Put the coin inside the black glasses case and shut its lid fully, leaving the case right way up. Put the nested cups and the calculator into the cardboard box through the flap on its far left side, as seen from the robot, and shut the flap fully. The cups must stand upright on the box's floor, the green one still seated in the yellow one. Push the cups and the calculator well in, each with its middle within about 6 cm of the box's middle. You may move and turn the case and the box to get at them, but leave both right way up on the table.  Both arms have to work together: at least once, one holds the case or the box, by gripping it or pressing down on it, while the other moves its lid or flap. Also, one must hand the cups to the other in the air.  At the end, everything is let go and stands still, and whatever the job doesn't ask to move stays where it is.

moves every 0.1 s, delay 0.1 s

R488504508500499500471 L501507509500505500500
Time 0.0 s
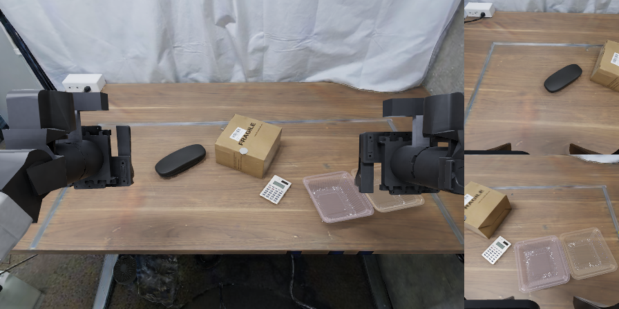C547 R573610330501568573600499500075 L445606334498564577600501502074

R476508517499497500471 L503515519501511500500
R467512524498496500484 L505522527501515500500
R464516528497497500506 L505530531500518500500
R467518528497499500500 L507534531499520500500
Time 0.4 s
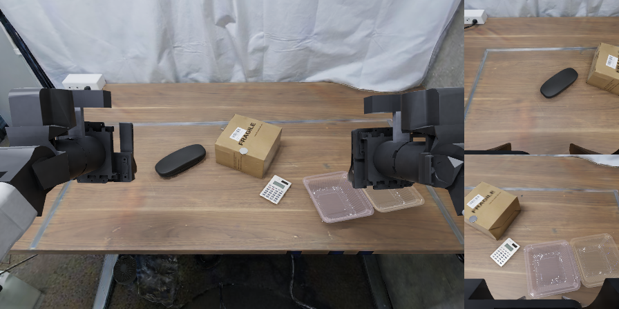C547 R566612335497568573600499505046 L446608340504562578600500494074

R469516527498500500500 L508533530500521500500
R469514529499500500500 L509531530501521500500
R468514529499499500500 L509530529501521499500
R467515529 L508530529501521499500
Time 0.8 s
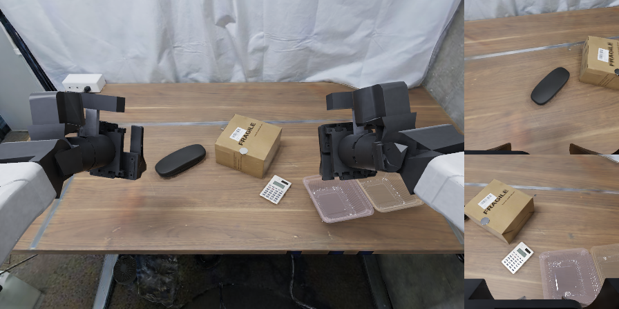C547 R555616343493570571600500510045 L447616349518562576597500477074

R467516528498499500500 L508529529501521499500
R466517528498499500500 L508525531503521500500
R467517528498499500500 L508520532504521500500
R466518527498498499500 L507518532505521500500
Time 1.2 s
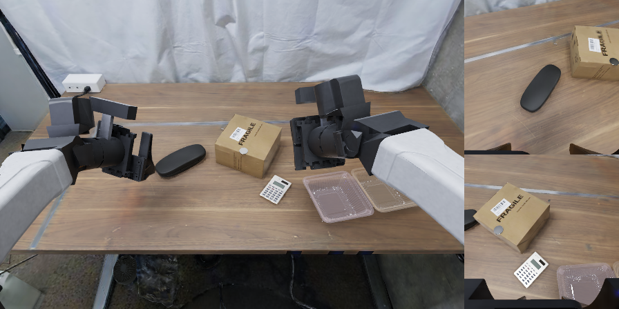C547 R543619352490571570599500514045 L449626358533563570591498459074

R466519526497498499500 L507520532504521499500
R466520526497498499500 L506523530503521499500
R466521525497498499500 L507525528503521499500
R467522524496498499500 L507526526502521499500
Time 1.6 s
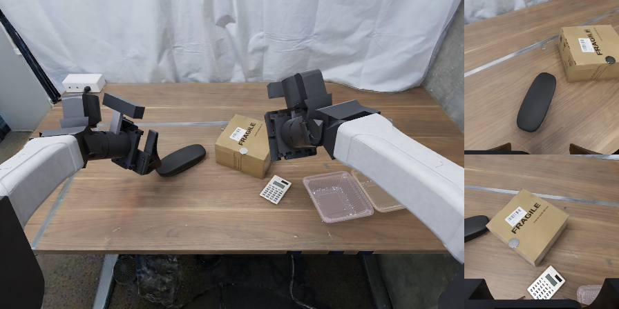C547 R532622361487571569598500518045 L451632368546560565582499443074

R469523521496498499500 L507525523501520499500
R479521514495499498500 L506521514500515499500
R483522508494500498500 L505521508498513499500
R486521506494500497500 L504521504497512498500
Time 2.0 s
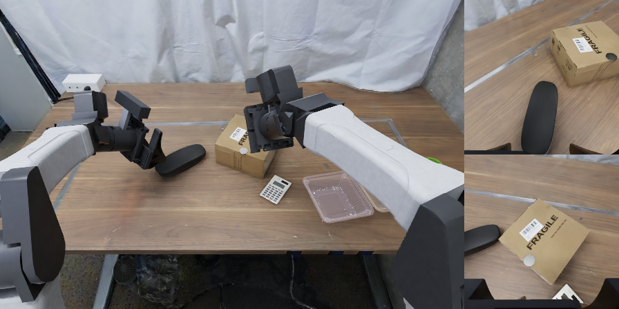C547 R522624370484570569598501522045 L452637378557557559571503429074

R486522506494500497500 L503520506497511498500
R488523504494499497500 L502522503496509498500
R491524501493500497500 L502521499495508499500
R493524500493500497500 L502519498495507499500
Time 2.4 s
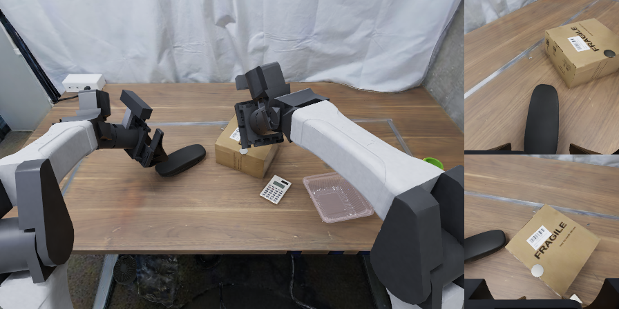C547 R518625373482570569597501523045 L453639382561557555565504424074

R493523499494500497500 L502518498496506498500
R493522499494500497500 L502518498496505498500
R493523499494500497500 L502519498495505498500
R493522500494500497500 L501519499495505498500
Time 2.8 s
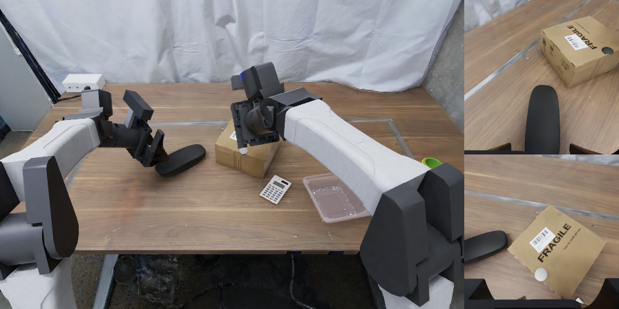C547 R515626375482570569597501524045 L454640383564556552561504421074

R496522498494500497500 L501517497495504498500
R499521495493501497500 L501516494495503498500
R500521494493501497500 L500514493495502498500
R500520494494501497500 L500514494495501499500
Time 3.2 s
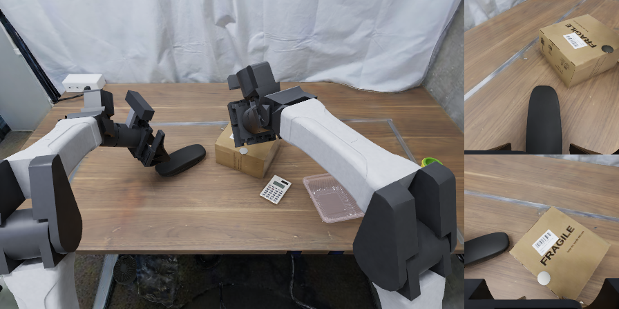C547 R514626376482570569597501525045 L454641384565556551559504419074

R500521495494501497500 L499514494495501499500
R500521495494501497500 L499513495495501499500
R500520495495500497500 L499512495496501499500
R501513496496500498500 L499509496497500499500
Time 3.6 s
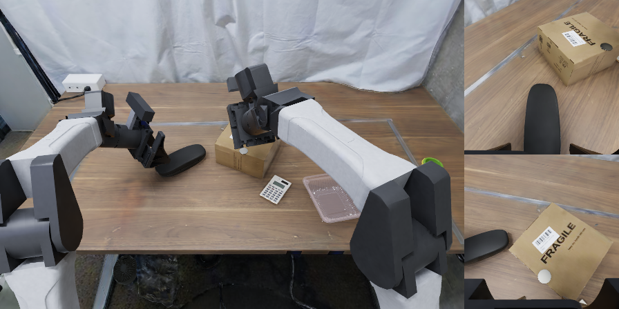C547 R514629375483573567597501524045 L454643383566557549558502419074

R501505498 L500504497
hold
L501501499
hold
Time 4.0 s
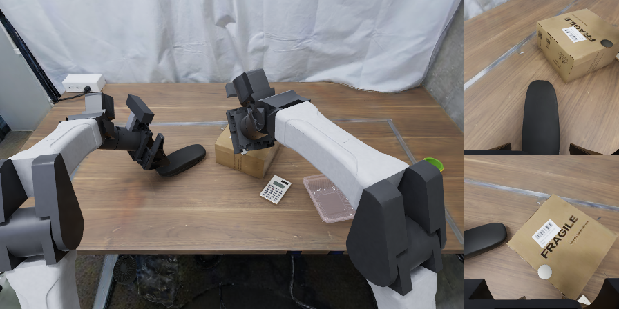C547 R514631374484575564597500524045 L454644383566558548558500419074

hold
hold
hold
hold
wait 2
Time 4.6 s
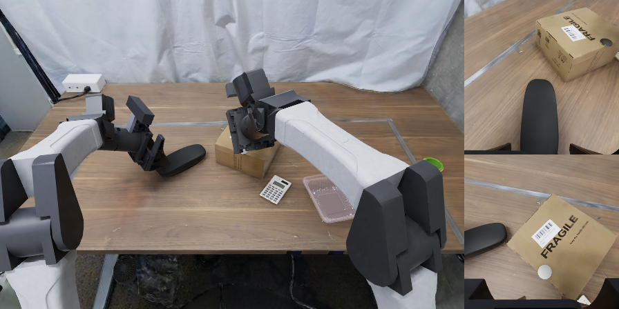C547 R514631374484575564597500524045 L454645383566558547558500419074

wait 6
R499506509 L510506507
R499511516 L518512512
R498512517 L517514513
R497513518 L520520514
R498509518 L517520514
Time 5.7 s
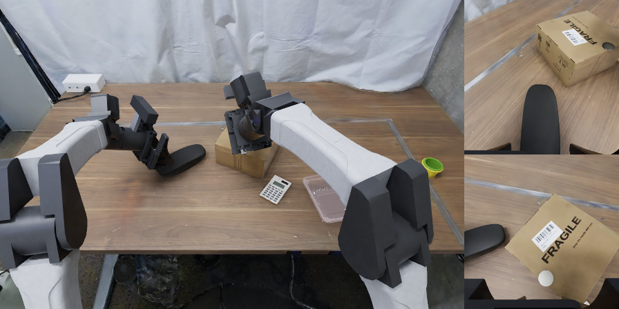C547 R513635377484575564597500524045 L457646385567556548558500418074

R497505519 L512517515
R498502514 L507509514
R499503509 L505504514502498502500
R499504507 L505502514502498502500
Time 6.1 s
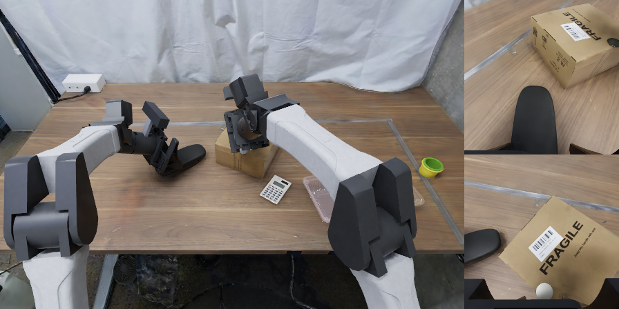C547 R512638381485575564597500523045 L462652386568557546558498418074

R498504508 L506504514502498502500
R498502508 L505505512
R498502507 L505506510
R498501507 L505506510
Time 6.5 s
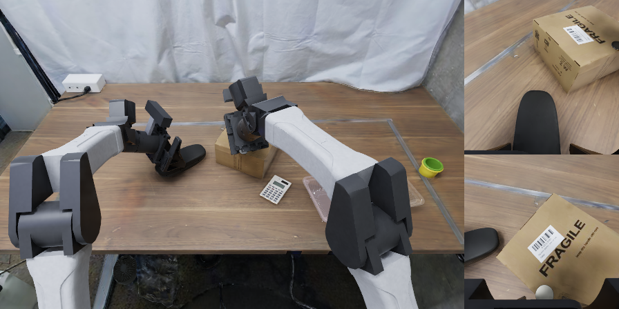C547 R512640382485576564597500523045 L463652388568557547558499419074

R498501508 L505506512
R499502507 L505506511
R499502506 L504505509
R499502505 L503503507
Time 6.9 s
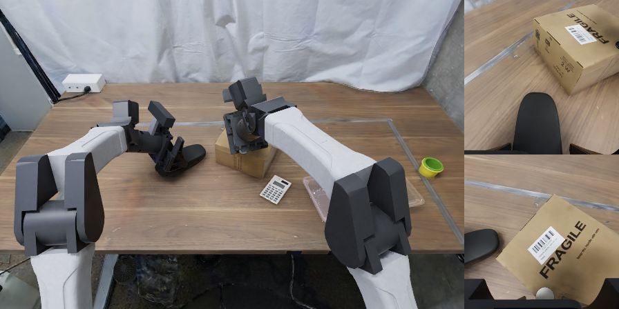C547 R512640382485575564597500523045 L464654389567557547558499419074

R499501505 L501502507
R499501505 L501502507
R500501504 L501502506
R500502502 L501502505
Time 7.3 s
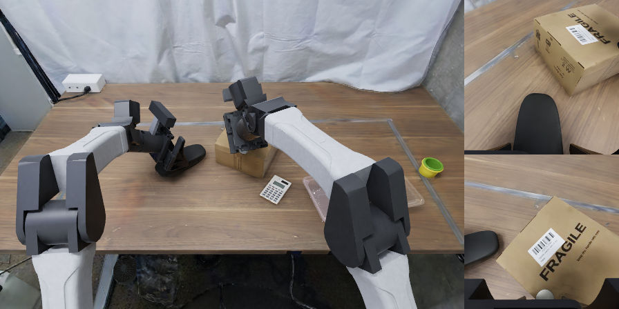C547 R512640383484575565597500524045 L464654390567557548559499419074

L501502502
L500501501
hold
hold
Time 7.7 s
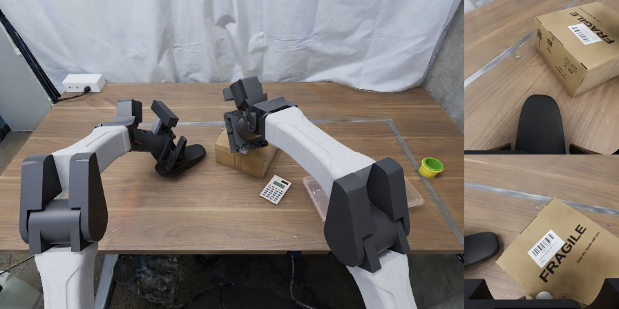C547 R512640384483574565597500524045 L465654391566558548559500419074

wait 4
R500501499500501500495 L500500500500500499495
R500501499500501500495 L500500500500500499495
R500502499500500500492 L500500500500500500492
R500502499500500500492 L500500500500501500492
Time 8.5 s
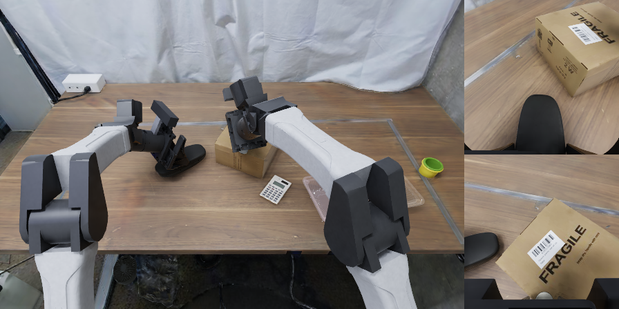C547 R512640384483574565597500524039 L465654391566558548559500419067

R501502498499500499492 L500500500500501500492
R500502496498500500492 L500500500500501500492
R501502496498500499492 L500500499500500500495
R501502496498500499492 L500500499500500500495
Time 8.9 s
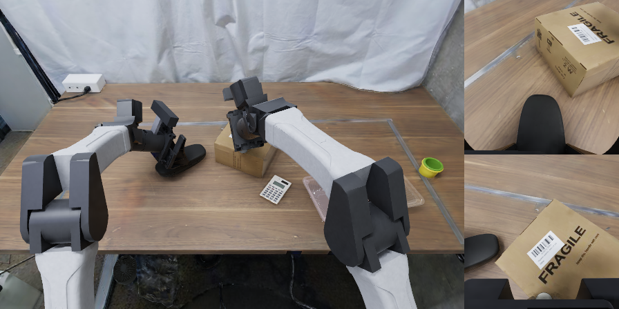C547 R512640385483573566597500525023 L465654391566558548559500419061

R501502496498500499492 L500500499500500500506
R502502497498501499495
R502502497498501499492
R502501497499501499495
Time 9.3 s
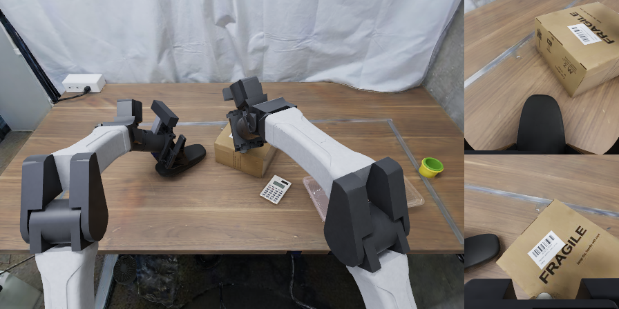C547 R511640385483573566597501525021 L465654391566558548559500419061

R502501497499501499495
R503501497499501499506
R503501497
R503502497
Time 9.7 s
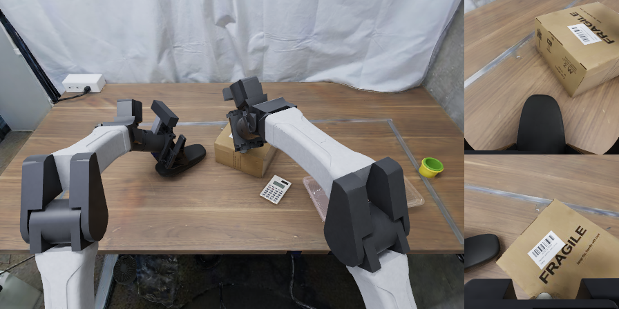C547 R512640385483573566597501524021 L465654391566558548559500419061

R502502497
R503502497
R503502497
R503502497
R502502497
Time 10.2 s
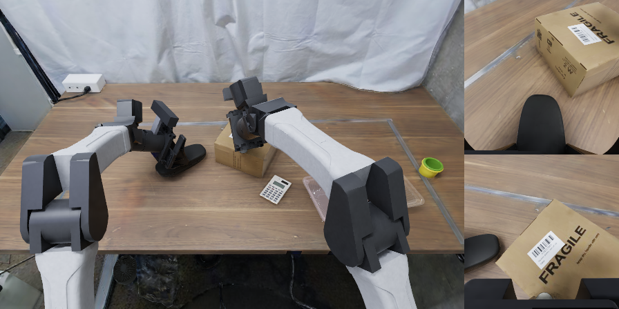C547 R512640385483573566597500524021 L465654392566557549559500419061

R502501497
R502502497
R501502497 L499500498
R501501497 L499501498
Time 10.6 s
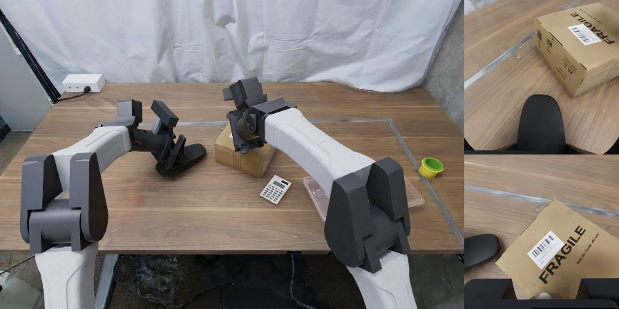C547 R512640385483573566597500524021 L465654392566557549559501419061

R501502498
R501501498
R501501498
R501501498
R501501498
R501501498
R500501498
R500501498
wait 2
R501487499 L492500489499493500500
R501474499 L484500480499487499500
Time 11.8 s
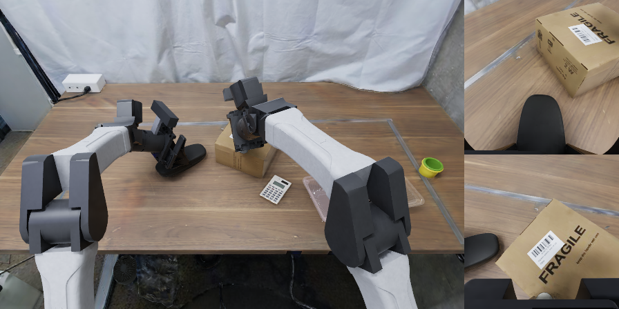C547 R512640384484574566597500524021 L465654391566557549559501419061

R502461495 L478500473499481499500
R498450501504499503500 L475500477500477499500
R488448497509494506500 L471499483501475499500
R479447492512488508500 L470498485502475500500
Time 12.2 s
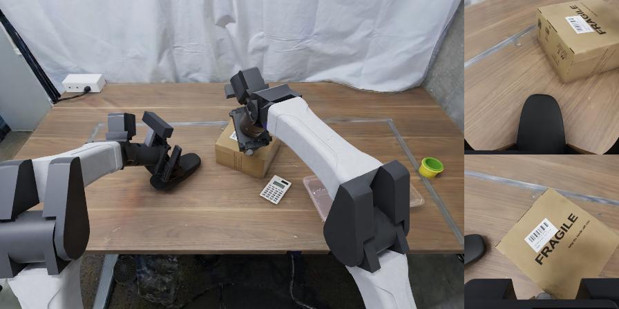C547 R515635378488580558597498523021 L462654379559558556569498428061

R477455496513488508500 L476498494502480500500
R466447496517483512500 L482495502502486501500
R456441497521478515500 L487492509502491501500
R450440493523474517500 L489490510503494501500
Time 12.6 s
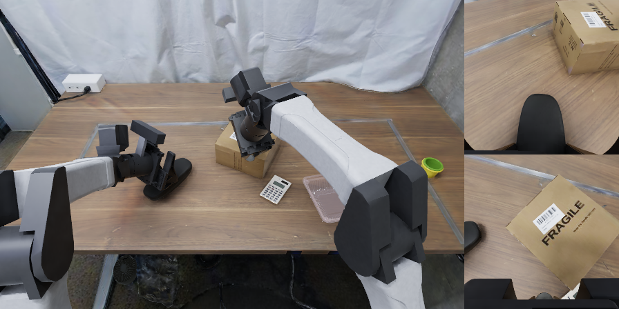C547 R515633369484583554595498532021 L457654374551558563579497439062

R455442505523480516500 L490490510503495501500
R452440507524479518500 L490487510504496501500
R450444508525477518500 L490486510499496495500
R447448501524474518500 L489484511495497488500
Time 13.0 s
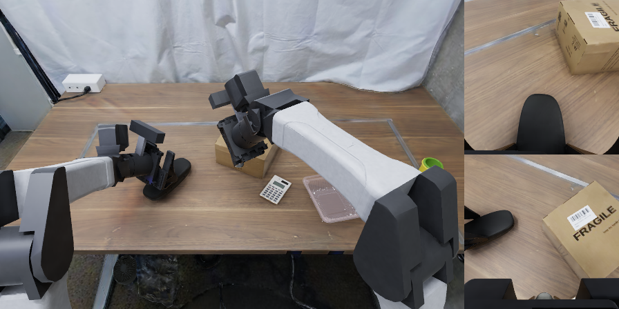C547 R507629361470580552587501549021 L457654374550559564581496441062

R440456504524473519500 L488483512492497483500
R434462511525473520500 L493483515492499479500
R443463517523479518500 L500488511494501482500
R449471526522483517500 L506490508494502482500
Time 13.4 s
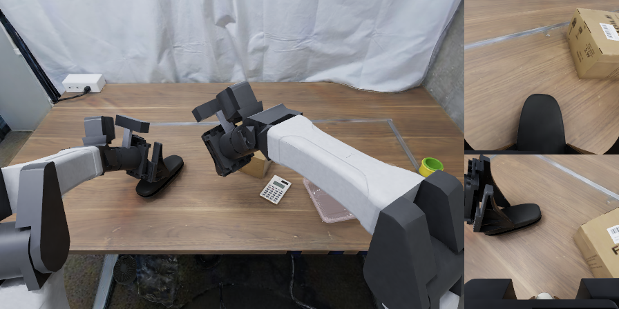C547 R496631356453575547574504567021 L451652375552559561583481447062

R451480535521487516500 L507490507494503482500
R451493539519488515500 L504489510494502481500
R452507539516489513500 L500489512494502481500
R451508538515490512500 L499489511494501481500
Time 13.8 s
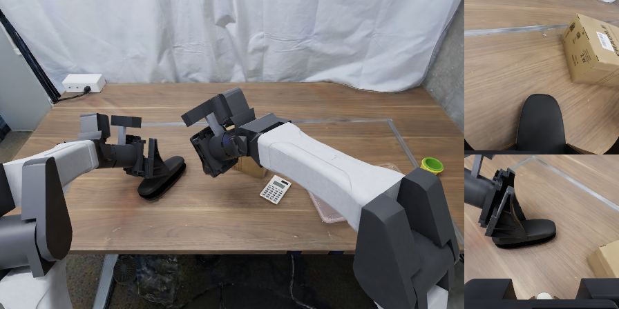C547 R488635360445569547567504574021 L452652375561557555579464450062

R451500540517490513500 L500490511494502481500
R450488542519491515500 L501490509495502482500
R452479542520491516500 L501491509496502483500
R456476540519492515500 L501491508497502485500
